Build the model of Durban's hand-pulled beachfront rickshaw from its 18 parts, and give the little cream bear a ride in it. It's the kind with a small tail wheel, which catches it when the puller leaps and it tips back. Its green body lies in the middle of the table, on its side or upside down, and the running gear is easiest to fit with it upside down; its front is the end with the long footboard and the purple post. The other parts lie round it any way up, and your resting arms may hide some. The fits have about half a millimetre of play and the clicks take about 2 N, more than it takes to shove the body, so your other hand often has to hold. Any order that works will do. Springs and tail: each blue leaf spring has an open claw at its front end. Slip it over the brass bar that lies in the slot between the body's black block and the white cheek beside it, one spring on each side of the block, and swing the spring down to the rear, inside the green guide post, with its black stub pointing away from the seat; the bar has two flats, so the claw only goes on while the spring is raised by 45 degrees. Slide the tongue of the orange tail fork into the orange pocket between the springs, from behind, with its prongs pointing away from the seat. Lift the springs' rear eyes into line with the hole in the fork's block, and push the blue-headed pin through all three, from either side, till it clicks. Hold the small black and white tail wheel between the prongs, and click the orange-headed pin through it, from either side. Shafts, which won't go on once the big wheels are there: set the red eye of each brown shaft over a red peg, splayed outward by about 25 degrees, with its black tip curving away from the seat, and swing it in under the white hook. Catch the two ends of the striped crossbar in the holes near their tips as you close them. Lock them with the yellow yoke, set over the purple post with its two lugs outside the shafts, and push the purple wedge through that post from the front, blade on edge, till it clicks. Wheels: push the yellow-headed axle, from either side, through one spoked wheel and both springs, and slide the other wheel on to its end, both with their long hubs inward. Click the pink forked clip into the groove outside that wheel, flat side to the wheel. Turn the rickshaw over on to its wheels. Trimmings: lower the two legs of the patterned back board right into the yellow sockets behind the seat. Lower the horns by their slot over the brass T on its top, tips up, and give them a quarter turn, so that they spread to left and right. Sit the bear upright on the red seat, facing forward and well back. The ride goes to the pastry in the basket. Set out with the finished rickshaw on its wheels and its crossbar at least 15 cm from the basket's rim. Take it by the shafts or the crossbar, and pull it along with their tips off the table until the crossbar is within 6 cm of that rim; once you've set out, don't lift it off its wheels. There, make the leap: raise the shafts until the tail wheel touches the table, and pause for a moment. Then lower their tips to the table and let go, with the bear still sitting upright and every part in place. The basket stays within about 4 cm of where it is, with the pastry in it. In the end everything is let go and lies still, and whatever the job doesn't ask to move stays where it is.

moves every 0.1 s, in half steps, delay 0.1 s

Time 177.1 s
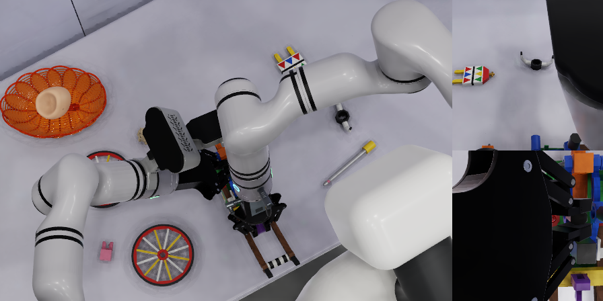C570 R519786316511597477592499540016e558691347 L505779340564571530543500410010e456706265

R495498513
R494500518
R493500519
R493500517
R494500510
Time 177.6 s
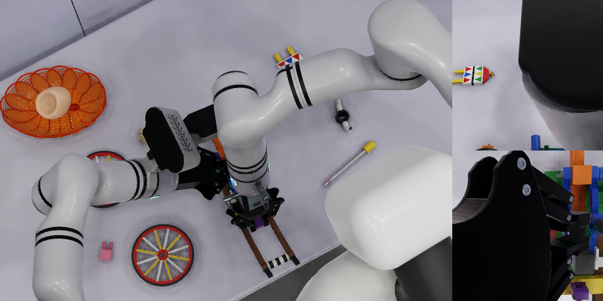C570 R518786318511597477592499540016e557689347 L505779340564571530543500410010e456706265

R495500509
R494500510
R495500509
R495500509
R494500510e491488495
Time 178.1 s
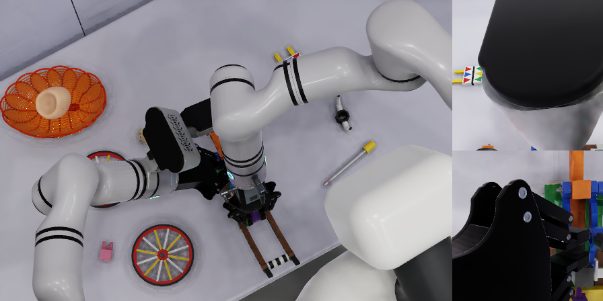C570 R517786320511597477592499540016e556689346 L505779340564571530543500410010e456706265

R496500507e490488497
R496500507
R496500507
R497500505
R497500505
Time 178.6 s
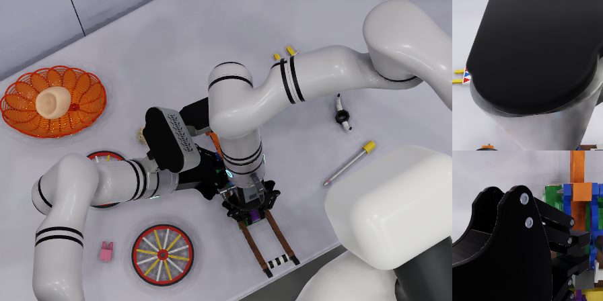C570 R516786321511597477591499540016e555687346 L505779340564571530543500410010e456706265

R496500507
R497500505
R497500505
R498500503
R498500503
R498500503
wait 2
R499500502503500499514 L501500498500502500514
R499500502503500499510 L501500498500502500510
R501490503500500500508 L494494494500500500507
R506480497 L486484496
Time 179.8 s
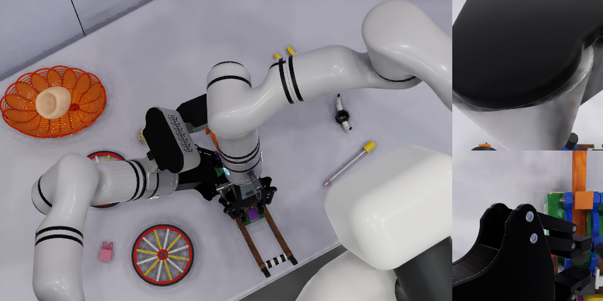C570 R515786323510597479592499540025e555686346 L505779340564571529542500409019e456705264

R502466501 L474474492
R499456502 L469466489
R528458512497502505500 L452488491501482503500
R558466520497504512500 L439512494501464505500
R595468543496512528500 L413536491506442506500
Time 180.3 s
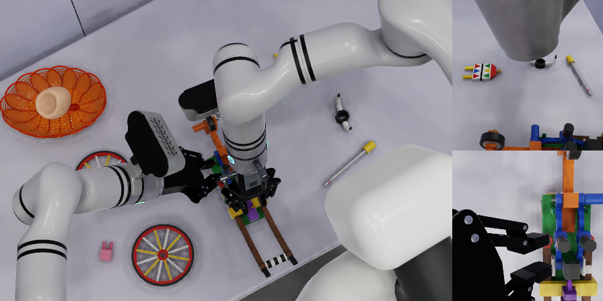C570 R517777324507597477592503539025e564682353 L498775338561572535550500413019e453704257

R611462553493518540500 L396544488509430505500
R618466555492524551500 L384550481511424502508
R609472547489528558500 L385546482515426497508e569550390
R577488524487528562500 L390546482520426493506e596564410
R553504505485532561500 L397548482522428490500
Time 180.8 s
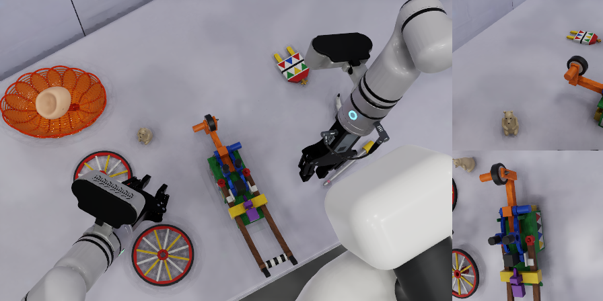C570 R538769333467590473587541528025e614678368 L475784336531568566587507452025e459710231

R518518481482528554500 L411544483521436487500
R496528470479528544500 L422536487520444486500
R475528463481522533500 L447524495517460487500
R470526460481516524500e512590408 L460516498515470490500
R478510471488506514500 L483506502510484494500
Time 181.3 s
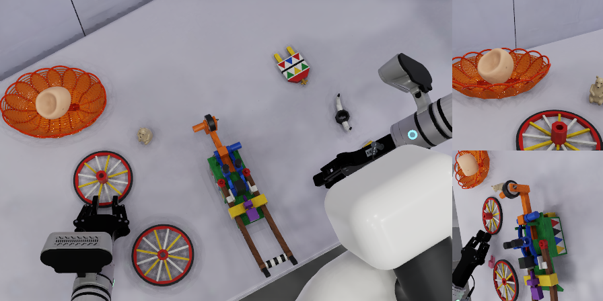C570 R541775331425562476562578509025e648695341 L452795332496553585600504503027e483724225

R488498481491504504500 L497502501503494495500
R493494492
R496494491 L497498501
R496496491
R496496491 L497498501
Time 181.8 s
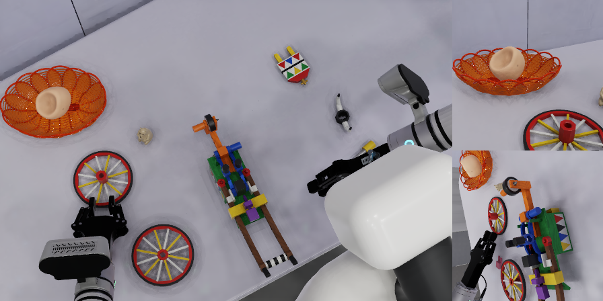C570 R540776329423559476560580504025e648700335 L451795332493551586600500507027e487726226

R497496494
R498496496
R498498496
hold
hold
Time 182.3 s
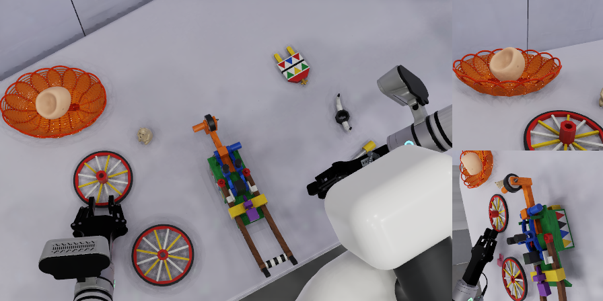C570 R539775328423559475560580504025e648700335 L451795332493550586600501507027e486726227

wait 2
L497500529
L496498555
L501502549
L504508530
L500514516
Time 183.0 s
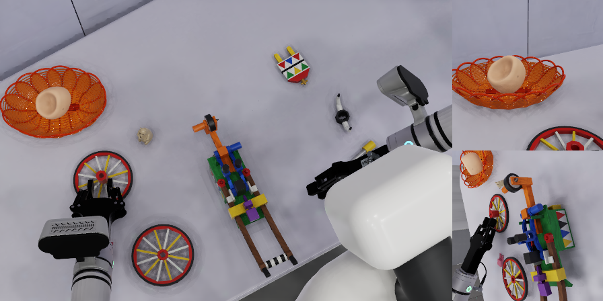C570 R539775328423558476560580504025e648700335 L450795339493550586600501507027e484727231

L501510519
L503506511
L504502505
L502502501
hold
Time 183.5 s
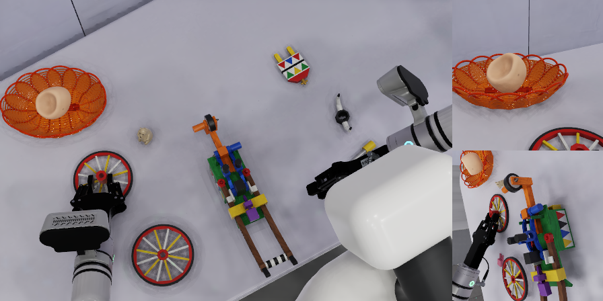C570 R539775328423558476560580504025e648700335 L449797342493550586600501507027e484728235

hold
hold
L502502501500500500473
L502502501500500500473
L502500501500500500482
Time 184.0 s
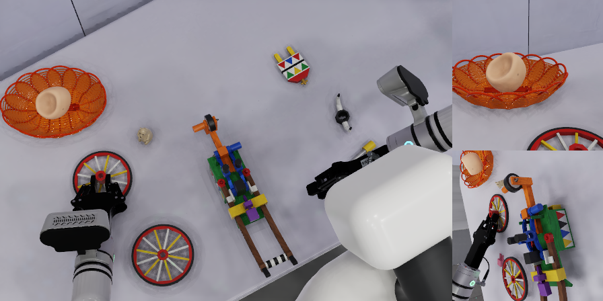C570 R539775328423558476560580504025e648700335 L450797342493550586600501507018e484728235

L500500500500500500482
L500500500500500500482
hold
L500492500
L502484501
L498470499
L496462495
L498450496
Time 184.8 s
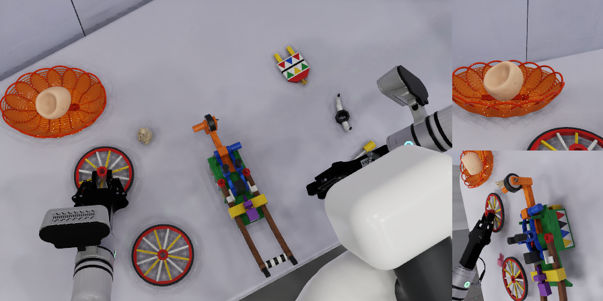C570 R539775328423558476560580504025e648700335 L451792343494550586600500508018e481726232

L503444495
L509422496
L510420494499502506490
L499430497500504512490e495484472
L514430499497502505490e556528479
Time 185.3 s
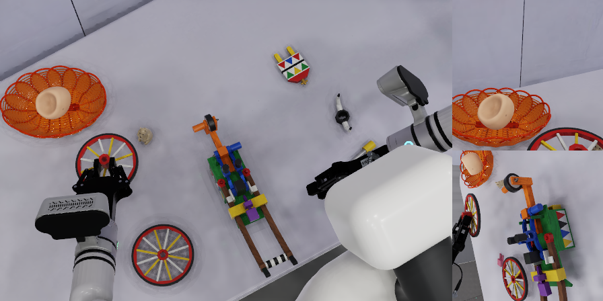C570 R539775328423558476560580504025e648700335 L454775343494550587600498508018e469716223

L541426496493496492490
L556422500487490467490
L552430498480482447490
L556436503477480440490
L560442505476478442490
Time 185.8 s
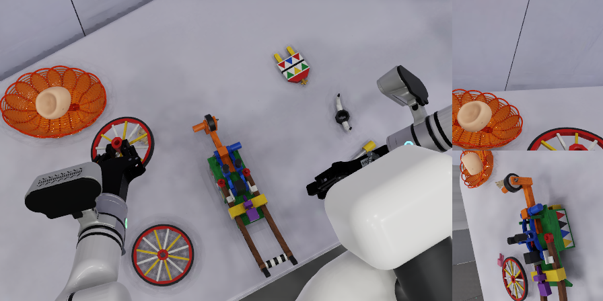C570 R539775328423558476560580504025e648700335 L464757343501559580593470521018e476721227

L560450505472476445490
L560454507471476446490e442478591
L559460506470474448490e449470595
L555466504469470450490
L555476504465468452490
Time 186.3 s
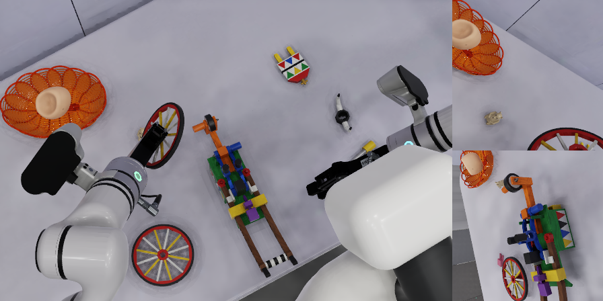C570 R539775328423558476560580504025e648700335 L477746344516573567561440551018e465718246

L559480506463468453490
L560488507461468456490
L560492505461466459490
L560500505459464460490
L560506505458462462490
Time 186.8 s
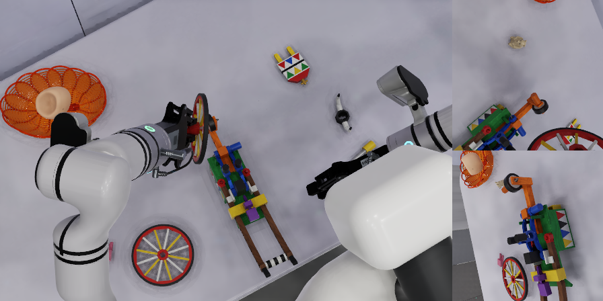C570 R539775328423558476560580504025e648700335 L492744344532583545506451587018e464711270

L560516505453462466490
L561524503452462467490e519478550
L562538504457464475490e521490535
L564550505463470481490
L557574505479484488490
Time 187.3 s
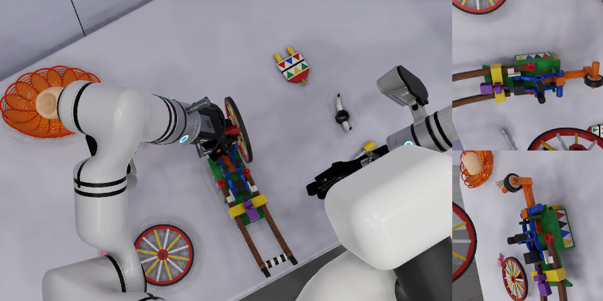C570 R539775328423558476560580504025e648700335 L507751345544587523464493593018e469709282

L548590505495498497490
L532590500
L522578501
L509568501e499514478
L504562500e490508481
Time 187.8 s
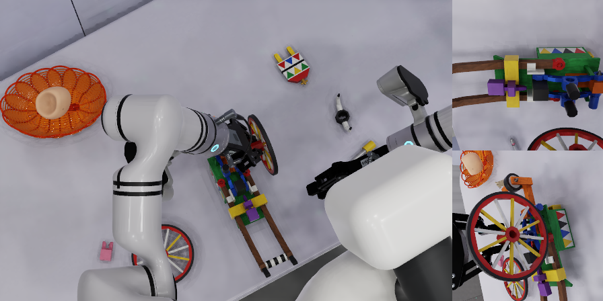C570 R539775328423558476560580504025e648700335 L516771345546587520461499592018e477716280

L496546502
L497534501
L490528494
L478526490
L482516492e480496486
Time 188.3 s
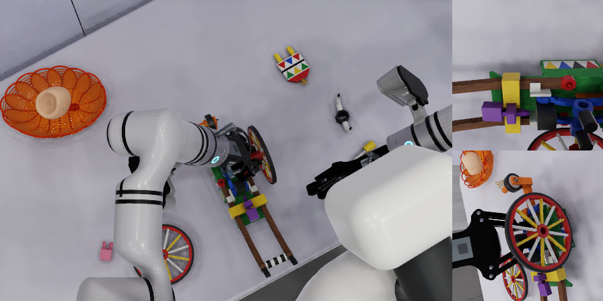C570 R539775328423558476560580504025e648700335 L515781345546587520461499592018e476717277

L492506498e483494493
L496500502
hold
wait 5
R512506511517486498500
R522512522537472496500
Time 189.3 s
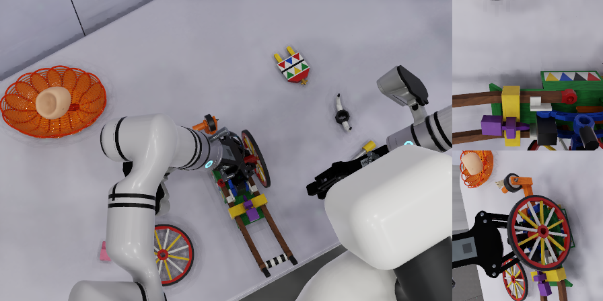C570 R539775328423559475559580506025e648700336 L513783344546587520461500592018e474717276

R536518537555454493500
R544524544563442490500
R549526547563436490506
R548526544562434489506e488476532
R549526547558432487500e483478534
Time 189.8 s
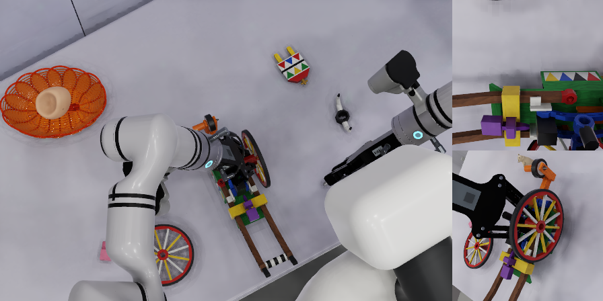C570 R549781337438575477546558567028e645693345 L513783344546587520461500592018e474717276

R546524548555428488500
R548524549549424487500
R551526548546424485500
R547524550541422485493
R548524549539420485493
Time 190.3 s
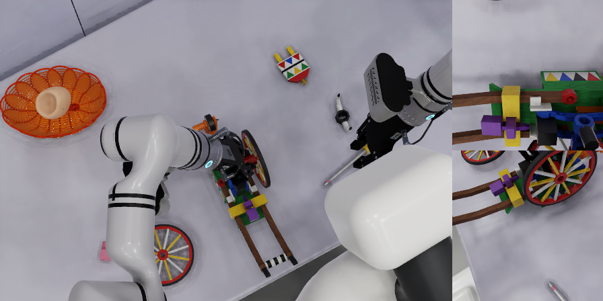C570 R560787348461590480489516598030e639687354 L513783344546587520461500592018e474717276

R543520546530430488495e470490524
R538518538523440488500
R526514527515456490500
R518508520509468492500
R510504510506484494500
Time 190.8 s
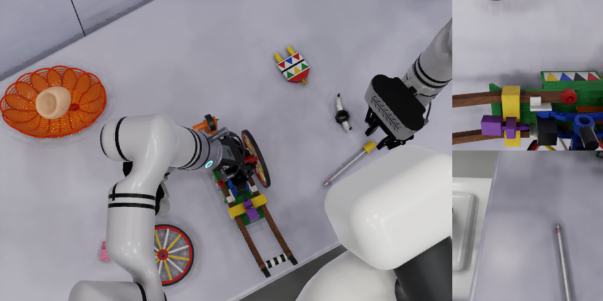C570 R569791357480597485440500580024e632685360 L513783344546587520461500592018e474717276

R504502505
hold
hold
hold
R499520497
R494542494
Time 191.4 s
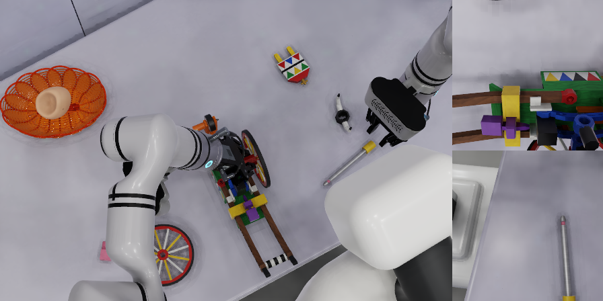C570 R570792358482597486436499577024e630685361 L513783344546587520461500592018e474717276

R492542493
R492532493
R495518497
R498508499
hold
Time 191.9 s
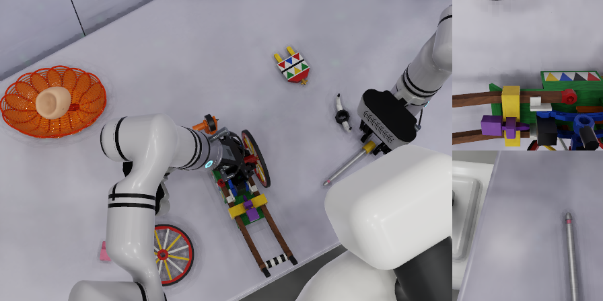C570 R569800357483597486436499577024e628690360 L513783344546587520461500592018e474717276

hold
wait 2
R500502500500498500476
R500502500500498500476
R500500500500500500487
R500500500500500500488
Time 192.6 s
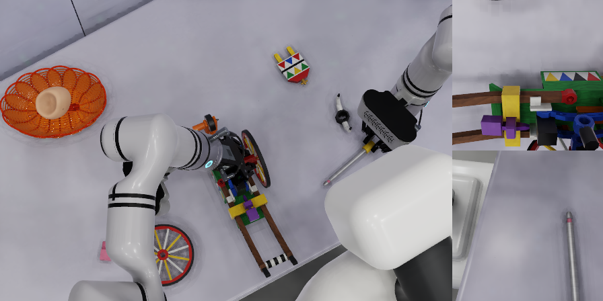C570 R569800357483597486436499576013e628690360 L513783344546587520461500592018e474717276

R500500500500500500488
hold
R500492500
R500484500
R500470500
R501458503
R484452504496506500490
R469450505490512497490
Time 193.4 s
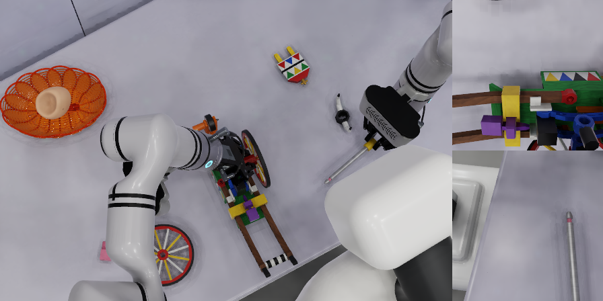C570 R568794357483597485436500577013e627687361 L513783344546587520461500592018e474717276

R439446506483520493490
R421444505477526489490
R411460502475524490490
R419478497478522490490
R439496494484516491490
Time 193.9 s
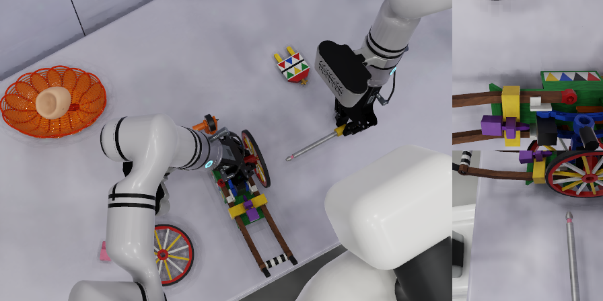C570 R553783358486595472454518587013e613685367 L513783344546587520461500592018e474717276

R450504494487510495490
R478506494492506498490
R491500495
R498498496
hold
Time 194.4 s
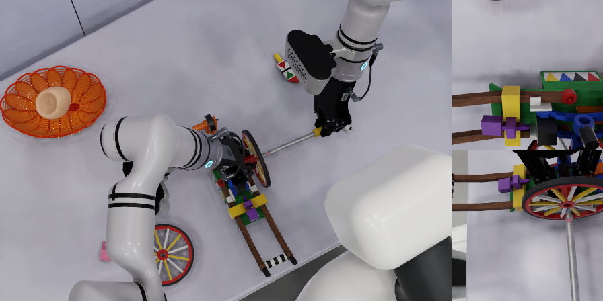C570 R545784358487593467461526588013e602687367 L513783344546587520461500592018e474717276

hold
R495498497500500500504 L498500499500498500504
R493498496 L498498499
R490498494
R490500494
R487500495
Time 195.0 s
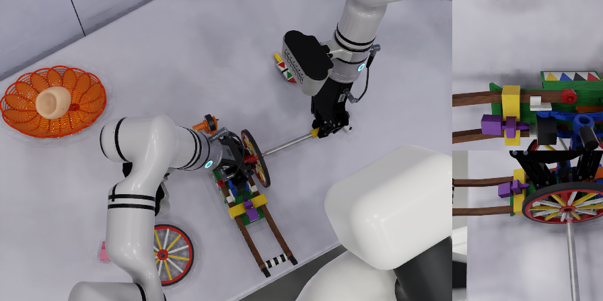C570 R544783357487593467461526588013e601687367 L513783344546587520460500592018e474717275

R487500495 Le485490498
R482500494 Le482490499
R479500492
R484500495
R489502496
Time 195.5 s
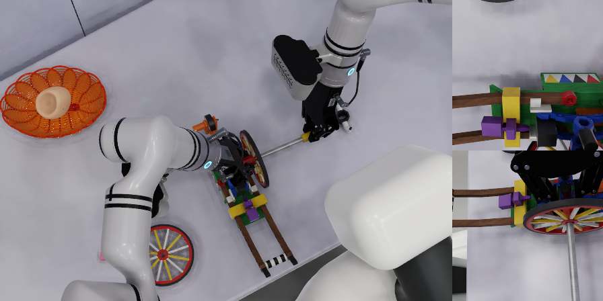C570 R540783355487593466461526588013e598688367 L512783344545587520460500592018e472716275

R489502496
R489502496
R492500498
R492500498
R490502497 Le488492500
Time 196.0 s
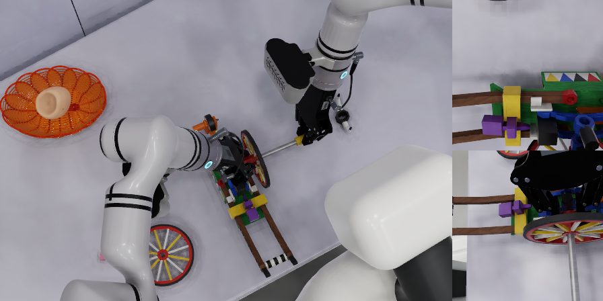C570 R537783354487593466461526588014e596688367 L513783344546587520460500592018e472715275

R492502498 Le487490499
R496500500
R497500501
hold
hold
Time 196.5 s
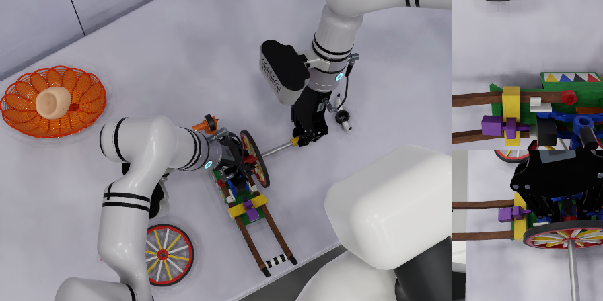C570 R536783353487593467461526588014e595688367 L513783344545587520460500592018e470714275

hold
hold
hold
L500500500500500500514
L500500500500500500510
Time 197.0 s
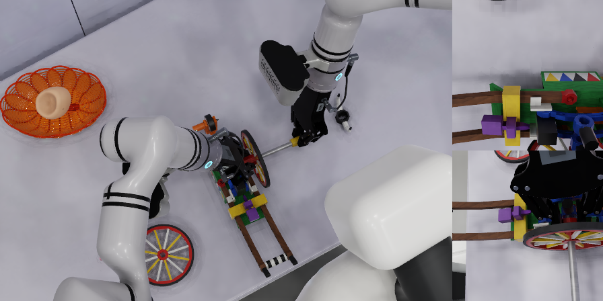C570 R536783353487593467461526588014e595688367 L513783344546587520460500592020e470714275

L495492497500500500506
L490484494
L482470492
L477462489
L482454492
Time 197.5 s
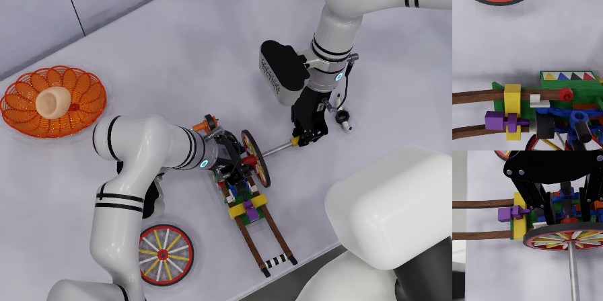C570 R536783354487593467461526588014e595688367 L511778343546587521460499592028e468713275

L487448495
L482432494500502500492
L474420489498502499492
L468468488498502499495
L466522487
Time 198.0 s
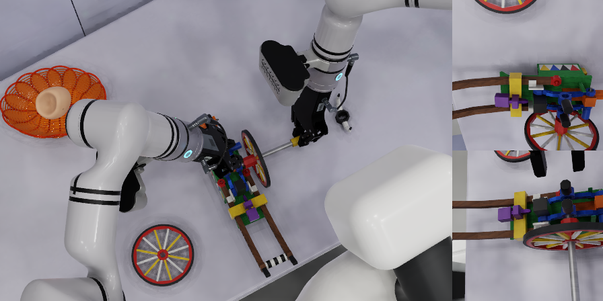C570 R536783354487593467461526588014e595688367 L507764341546586520460500592022e463707276

L477544489
L488538493
L498520496
L499508497
hold
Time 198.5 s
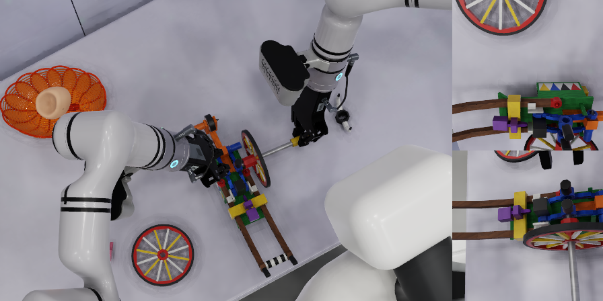C570 R536783354487593467461526588014e595688367 L502769340546586519461501592021e462709273

hold
L501530498
L501558498500498500500
L508558498
L516542505
L513520505
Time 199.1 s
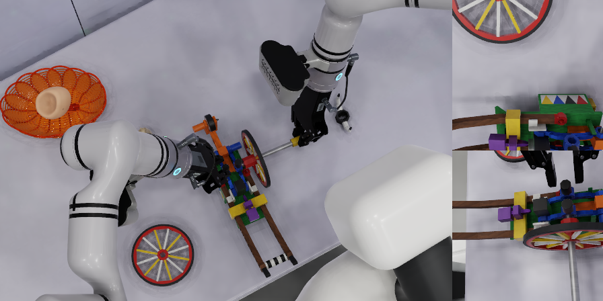C570 R536783354487593467461526588014e595688367 L503778340546587520460500592021e464712271

L504508500
hold
hold
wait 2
L501502498498500499479
L503502499498500499479
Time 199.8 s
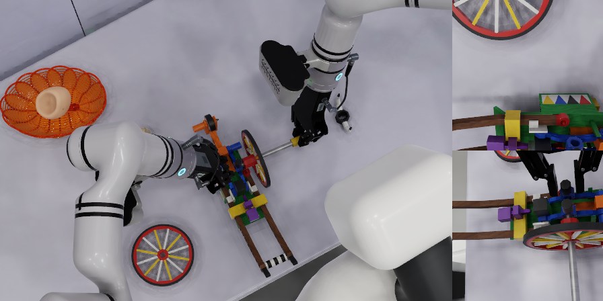C570 R536783354487593467461526588014e595688367 L504780340546586520460501592016e466712272

L502500501500500500489
L502500501500500500491
L500500500500500500491
L500500500500500500491
R497500498499498502506
R494502499
R485500494
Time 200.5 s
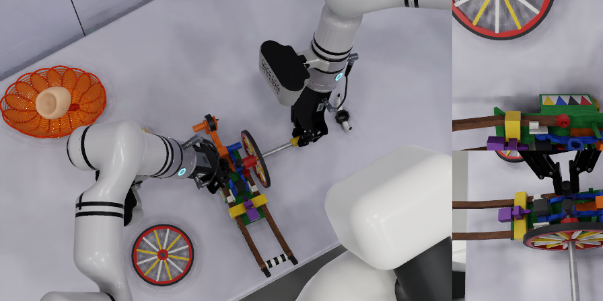C570 R535784354487593466460526588014e594688366 L504780340546586519460501592010e466712272

R478500490
R475500490
R475500490
R475500490
R477500489
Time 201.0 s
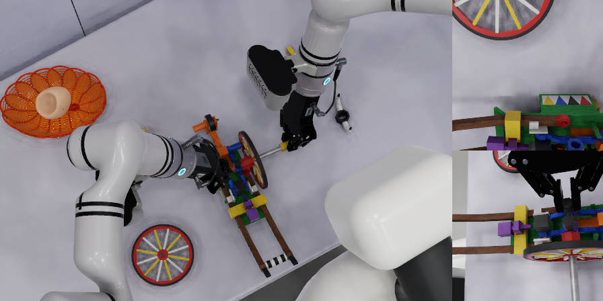C570 R530784351487593466460526588014e590689366 L504780340546586519460501592010e466712272

R472500488
R470500487
R478500490
R482500492
R483500493
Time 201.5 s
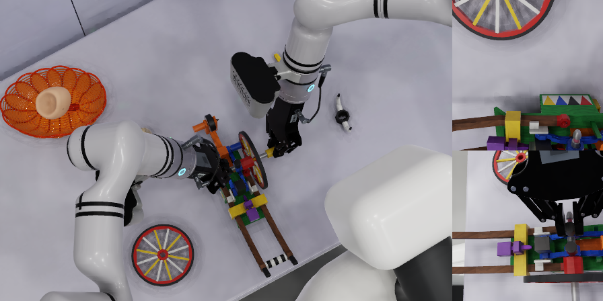C570 R525784349487593466460526588014e585689364 L504780340546586519460501592010e466712272

R483500493
R485500494
R487500495
R487500495
R487500495
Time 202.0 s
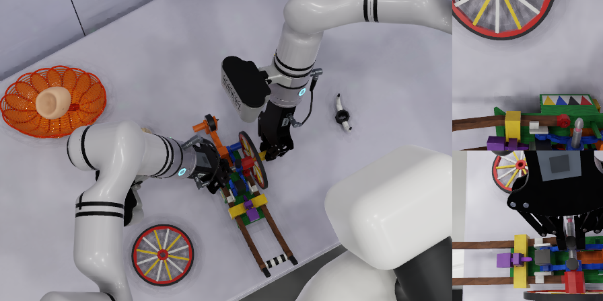C570 R522784347487593466460526588014e582689363 L504780340546586519460501592010e466712272

R489498496
R492498498
hold
hold
hold
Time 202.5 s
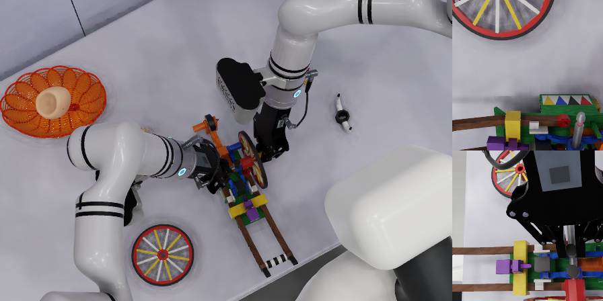C570 R520784347487593466460526588014e580689363 L504780340546586519460501592011e466712272

L500500500500500500514
L500500500500500500510
L497490498500500500508
L491482495
L482470492
L475462490
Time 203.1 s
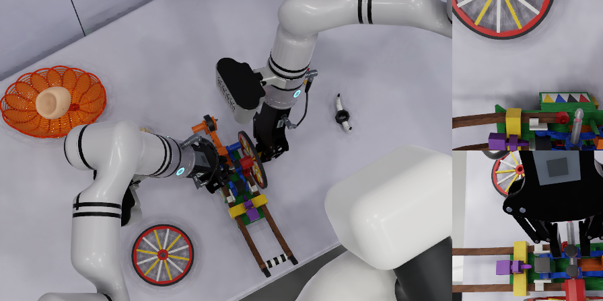C570 R520783347487593466460526588014e580689363 L503778340547586520460501592019e465712270

L470482476504492498500
L466506462506482494500
L454530436506472490490
L446534429511466488490
L440540419511464485493
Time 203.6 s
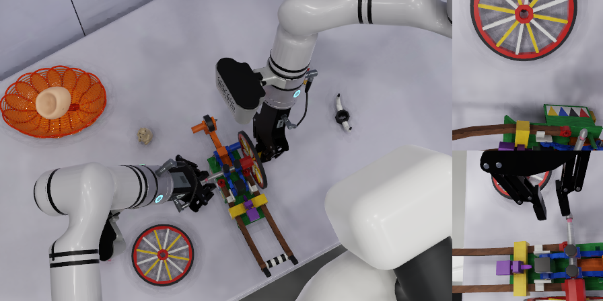C570 R520783347487593466460526588014e580689363 L495777331548582531448498586014e463715255

L443540419510464483500
L449534429507466483500
L457528438506472485500
L469520454506480490500
L476516465505484491500
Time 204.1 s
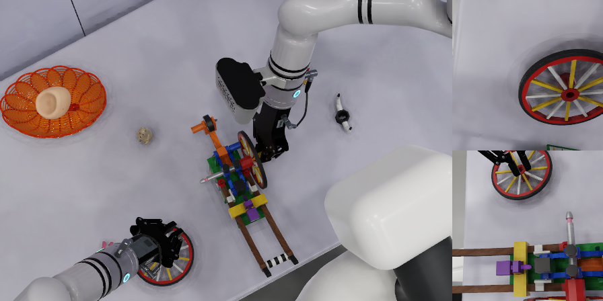C570 R520783347487593466460526588014e580689363 L483785315547573550428498570010e471720229

L488508484503492495500
L497502494
hold
hold
hold
